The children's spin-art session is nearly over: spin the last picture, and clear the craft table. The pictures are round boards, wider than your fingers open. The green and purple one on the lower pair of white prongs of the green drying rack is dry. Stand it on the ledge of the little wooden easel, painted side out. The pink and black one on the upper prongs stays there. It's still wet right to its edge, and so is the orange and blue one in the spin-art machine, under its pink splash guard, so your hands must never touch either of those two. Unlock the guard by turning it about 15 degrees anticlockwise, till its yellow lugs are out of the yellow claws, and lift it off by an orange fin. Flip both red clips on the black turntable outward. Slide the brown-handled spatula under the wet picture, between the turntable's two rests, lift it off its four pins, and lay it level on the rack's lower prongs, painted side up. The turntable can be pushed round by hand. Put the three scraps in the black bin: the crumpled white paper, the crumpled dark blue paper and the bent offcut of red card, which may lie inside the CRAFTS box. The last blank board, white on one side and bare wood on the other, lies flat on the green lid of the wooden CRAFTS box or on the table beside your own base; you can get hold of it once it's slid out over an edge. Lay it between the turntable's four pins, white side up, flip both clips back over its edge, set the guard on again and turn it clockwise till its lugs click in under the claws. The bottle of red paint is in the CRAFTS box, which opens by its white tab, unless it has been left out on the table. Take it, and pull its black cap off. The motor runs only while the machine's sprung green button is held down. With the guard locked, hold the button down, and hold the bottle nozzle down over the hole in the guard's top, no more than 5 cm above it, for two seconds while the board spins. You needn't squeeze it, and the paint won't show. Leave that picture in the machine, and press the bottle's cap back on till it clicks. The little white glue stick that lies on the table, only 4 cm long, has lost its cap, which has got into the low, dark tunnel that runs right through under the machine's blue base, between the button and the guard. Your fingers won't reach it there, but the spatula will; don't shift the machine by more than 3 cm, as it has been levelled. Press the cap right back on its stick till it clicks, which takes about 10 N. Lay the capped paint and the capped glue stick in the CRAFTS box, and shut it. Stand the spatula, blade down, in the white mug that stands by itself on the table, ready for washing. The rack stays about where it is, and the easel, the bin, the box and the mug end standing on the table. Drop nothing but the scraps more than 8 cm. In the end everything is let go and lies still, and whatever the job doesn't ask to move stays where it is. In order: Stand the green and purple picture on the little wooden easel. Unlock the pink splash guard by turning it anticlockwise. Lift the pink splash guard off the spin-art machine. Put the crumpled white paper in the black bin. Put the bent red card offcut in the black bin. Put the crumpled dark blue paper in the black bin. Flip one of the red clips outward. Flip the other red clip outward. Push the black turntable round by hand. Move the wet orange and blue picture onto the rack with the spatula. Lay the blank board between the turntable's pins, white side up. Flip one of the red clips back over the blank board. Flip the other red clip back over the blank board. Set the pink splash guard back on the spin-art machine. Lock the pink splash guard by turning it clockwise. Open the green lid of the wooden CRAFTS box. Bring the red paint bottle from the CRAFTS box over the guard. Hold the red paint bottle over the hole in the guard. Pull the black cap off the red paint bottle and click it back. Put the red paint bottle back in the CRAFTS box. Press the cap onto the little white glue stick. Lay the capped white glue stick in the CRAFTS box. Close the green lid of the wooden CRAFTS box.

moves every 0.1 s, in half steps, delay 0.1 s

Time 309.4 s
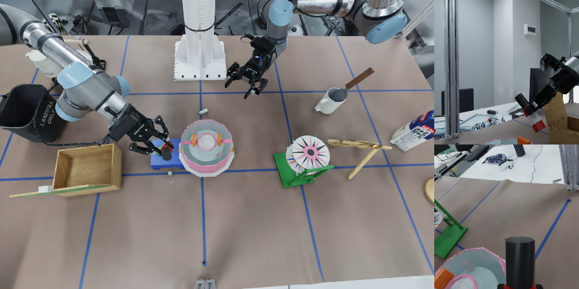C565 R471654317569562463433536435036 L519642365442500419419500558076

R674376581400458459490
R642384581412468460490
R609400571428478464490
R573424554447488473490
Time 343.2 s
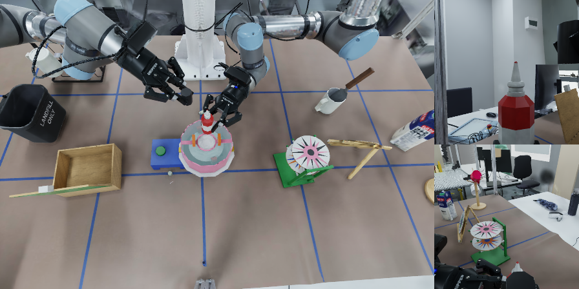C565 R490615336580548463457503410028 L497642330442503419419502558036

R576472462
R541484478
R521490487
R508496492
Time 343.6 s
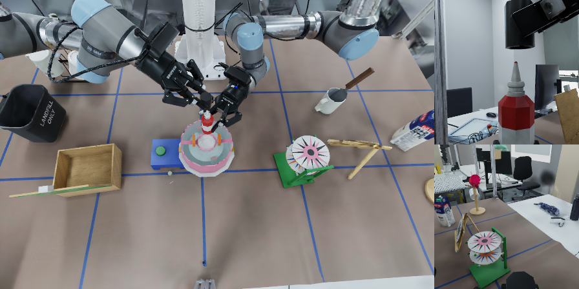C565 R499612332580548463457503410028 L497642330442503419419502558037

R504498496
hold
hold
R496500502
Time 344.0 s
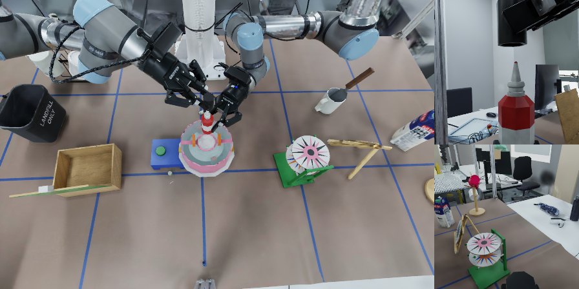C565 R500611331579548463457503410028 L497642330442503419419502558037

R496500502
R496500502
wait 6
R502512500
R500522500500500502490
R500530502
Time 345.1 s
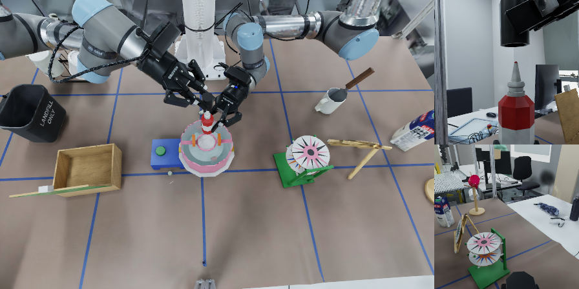C565 R499611331580548463457502410028 L497642330442503419419502558037

R500538502502500504490
R500538504
R500532502
R500530502
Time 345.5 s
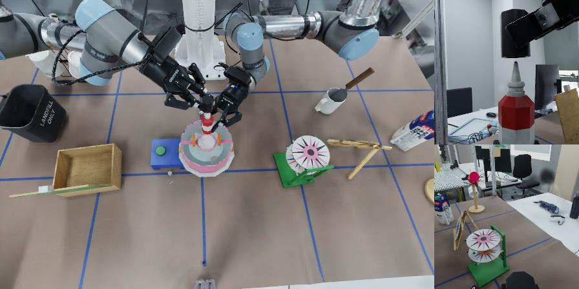C565 R499615331579549463457502410028 L497642330442503419419502558037

R500528502
R500528502
R502526500
R502524500
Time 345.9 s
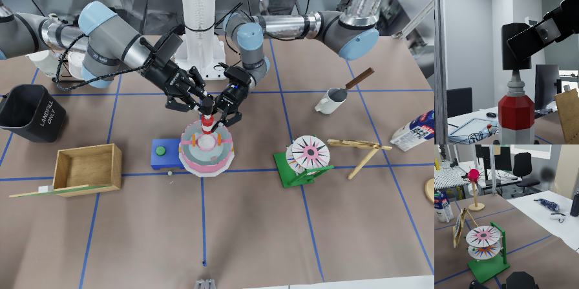C565 R499618331579550464457502410028 L497642330442503419419502558037

R502520500
R502518500
R502516500
R502516500
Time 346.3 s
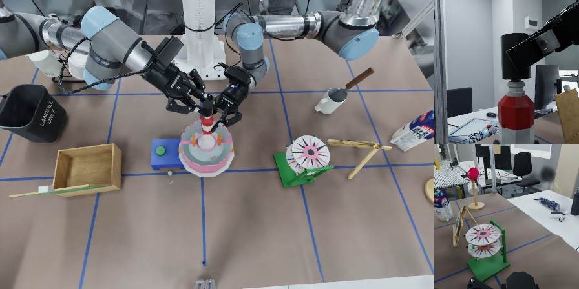C565 R499620331579550464457502410028 L497642330442503419419502558037

R500516502
R500516502
R500514502
R502514500
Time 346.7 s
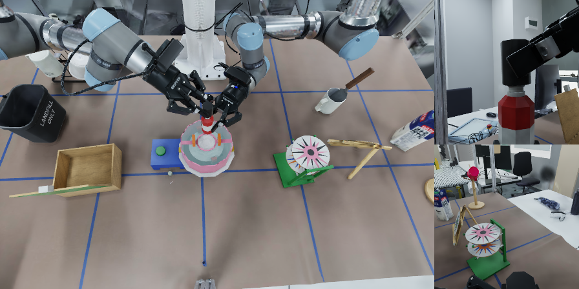C565 R499621331579550464457502410028 L497642330442503419419502558037

R502516502
R502516502
R502512502
R502512502
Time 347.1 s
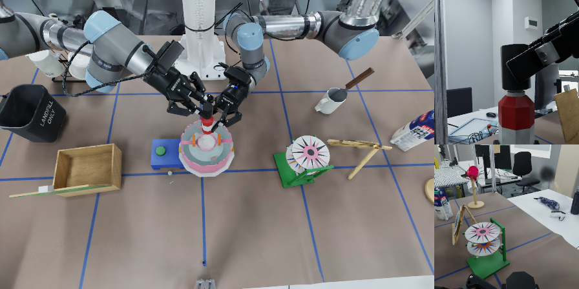C565 R499622331579550463457502410028 L497642330442503419419502558037

R502512502
R502512502
R502514502
R502514502
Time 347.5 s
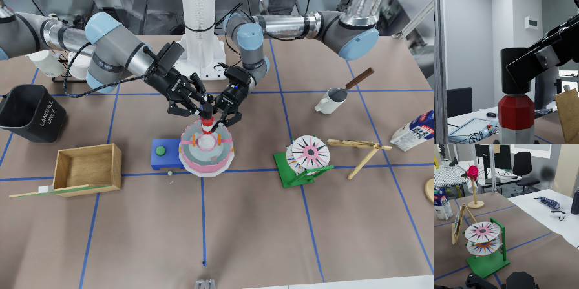C565 R500623331579550463457502410028 L497642330442503419419502558037

R500514502
R500514502
R500512502
R500508502
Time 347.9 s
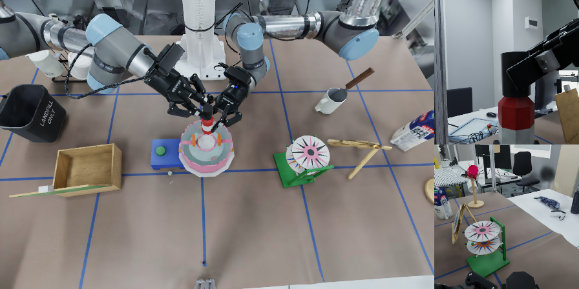C565 R500624331579549463457502410028 L497642330442503419419502558037

R502508502
R500508502
R500508502
R500506500
R500506500
R500506500
R500506500
R500506500
R500506500
R500506502
R500506502
R500504502
R500504502
R500504502
R500504502502500500522
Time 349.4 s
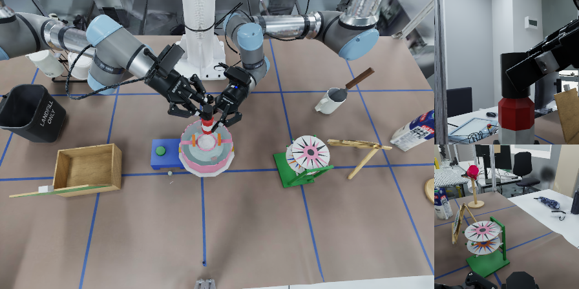C565 R500624331579549463457502410028 L497642330442503419419502558037

R500506502502500500522
R500506502502500500522
R500506502502500500522
R500506500502500502522
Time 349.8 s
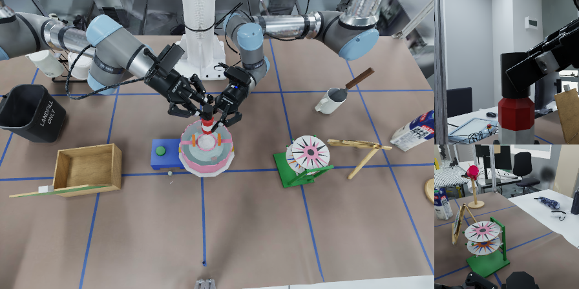C565 R500624332579549464457503410035 L497641330442502419419501558037

R500500498500500500508 L504504500
L504504500
L504504500
L502504502
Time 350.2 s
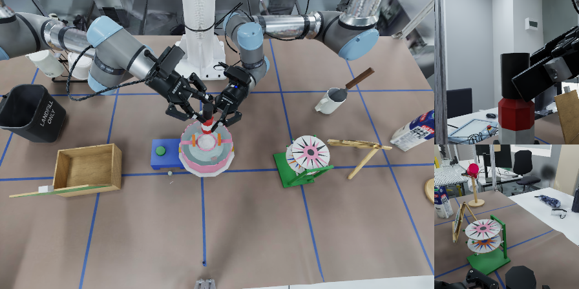C565 R500625332579550464457503410050 L497641330442502419419501558037

R502496500 L502504502
R502496500
hold
hold
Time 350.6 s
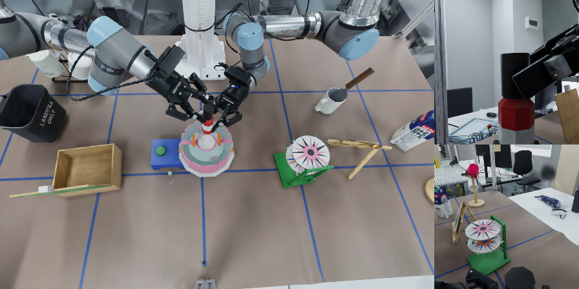C565 R500625332579550464457503410050 L497642330442503419419502558037

R500506500
R500514500
R500520500
R500526500
R500528502
R500528502
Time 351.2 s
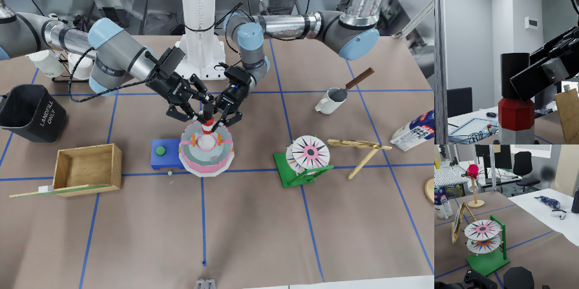C565 R500626331579549464457503410050 L497642330442503419419502558037

R500528502
R500526502
R500524502
R500524504500500500500
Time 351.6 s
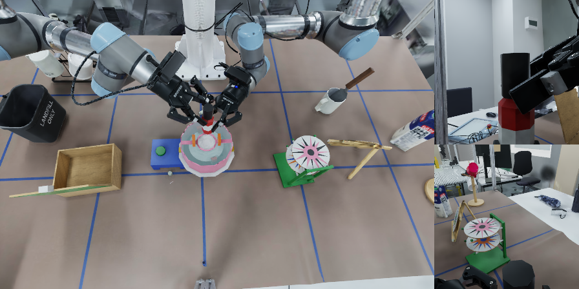C565 R500629331579549464457503410050 L497642330442503419419502558037

R500520504
R498520504
R498518502
R498516502
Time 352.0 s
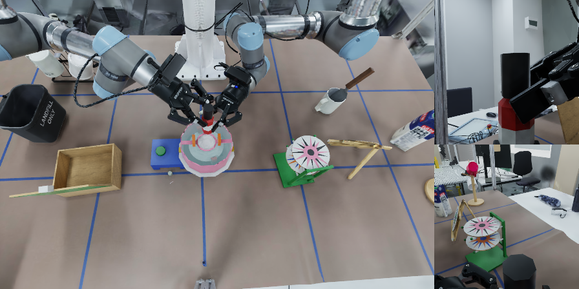C565 R500630331579549463457503410050 L497642330442503419419502558037

R498516502
R500516502
R500516504
R500516504
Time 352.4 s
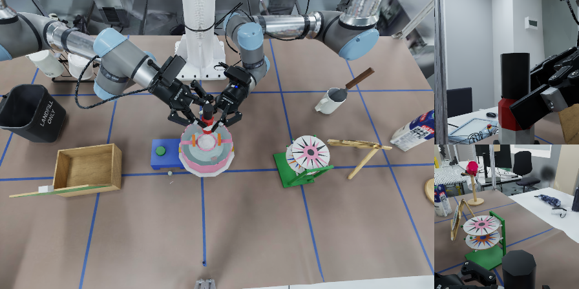C565 R500632331579549463457503410050 L497642330442503419419501558037

R500514504500500500500
R500514502
R498514502
R498514502
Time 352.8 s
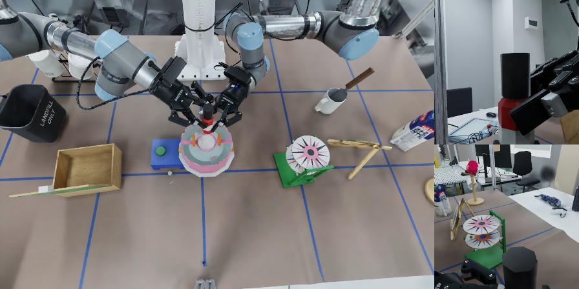C565 R500633331579549463457503410050 L497642330442503419419502558037

R498516502
R500516504
R500514504
R500510504
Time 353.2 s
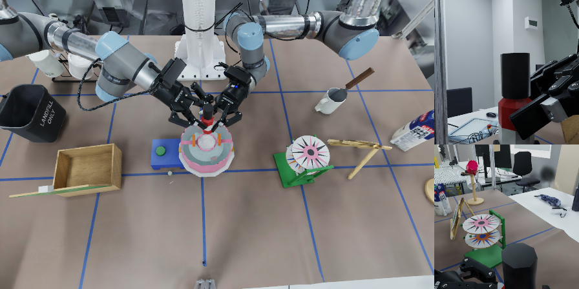C565 R500634331579548463457503410050 L497642330442503419419502558037

R498508502500498500460
R498508502500498500460
R498506502500500500460
R498504502
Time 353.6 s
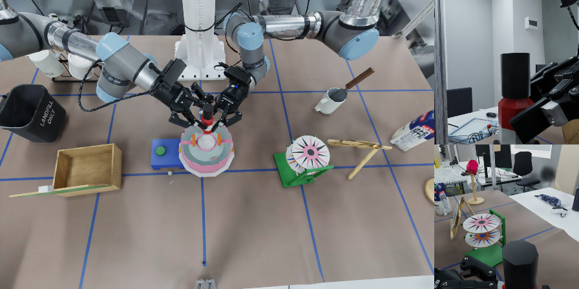C565 R500634331580548463457502410046 L497642330442503419419502558037

R500502502500500500460
R500502502500500500464
R500502502500500500464
R500502500500500500464
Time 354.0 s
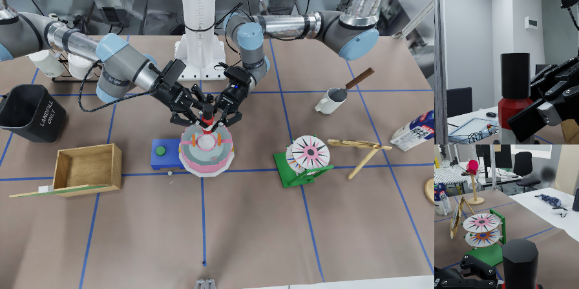C565 R500635332580548463457502410036 L497642331442503419419502558036

hold
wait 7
L500500500500500500521
L500500500500500500521
L500500500500500500521
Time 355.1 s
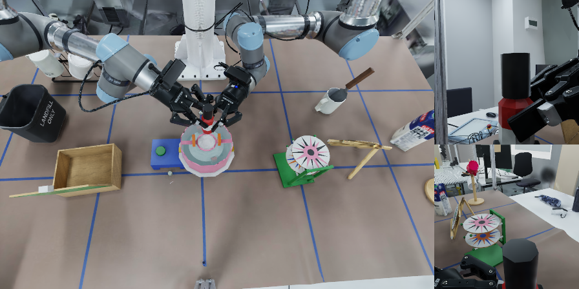C565 R500634331580548463457502410036 L497642331442503419419501558036

L500500500500500500521
L500500500500500500521
L498502502500500498505
hold
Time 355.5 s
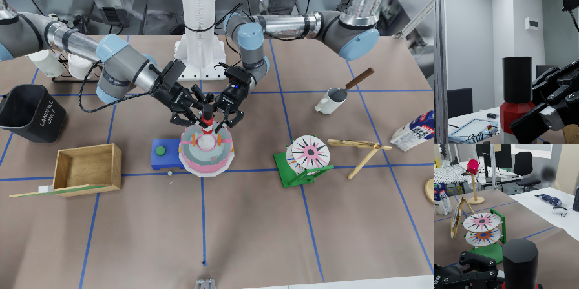C565 R500635332580548464457502410036 L497641330442502418418501558057

hold
hold
hold
hold
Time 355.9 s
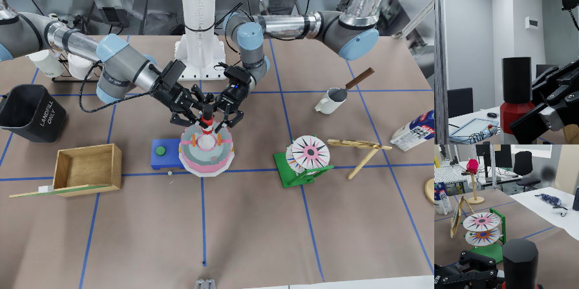C565 R500635332580548463457502410036 L497641330442503418418502558057

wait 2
L508500508
L515500519
L523500527
L528498533
L528498535
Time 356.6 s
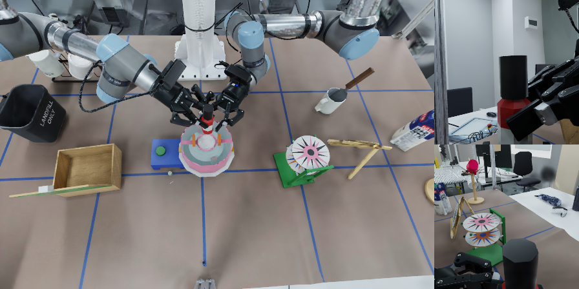C565 R500635331580548463457502410036 L498642332442503419419502558057

L528498535
L526498533
L525498529
L523498527
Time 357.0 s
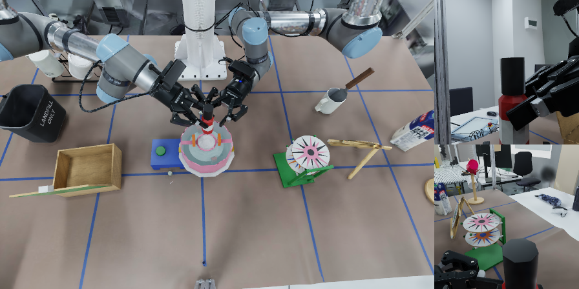C565 R500635331580548463457502410036 L501641337442503419419502558057

L521498523
L519498521
L517498519
L515498519
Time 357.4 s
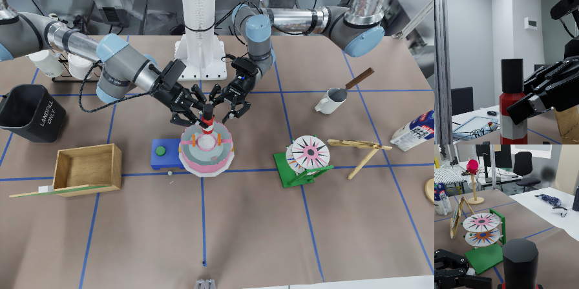C565 R500635331580548463457502410036 L503641340442503419419502558057

L515500517
L513500515
L511500513
L512498511
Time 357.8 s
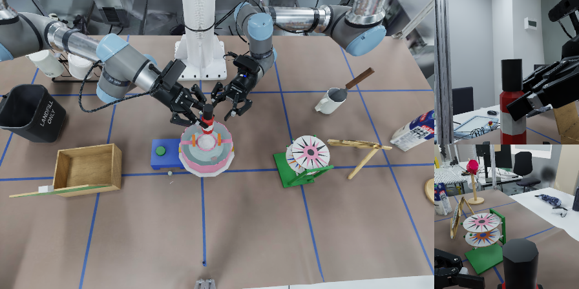C565 R500635332580548463457502410036 L505641342442503419419502558057

L510498510
L510498508
L510498508
L510498508
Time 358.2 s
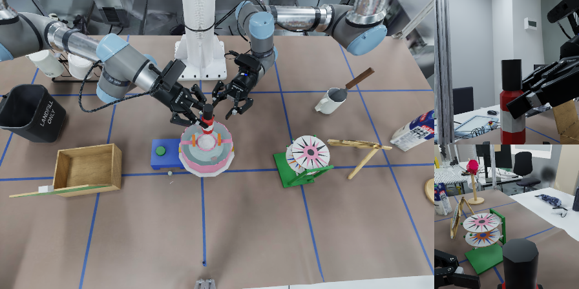C565 R500635332580548463457502410036 L506641343442503419419502558057

L508500506
L508500506
L508500506
L508498506
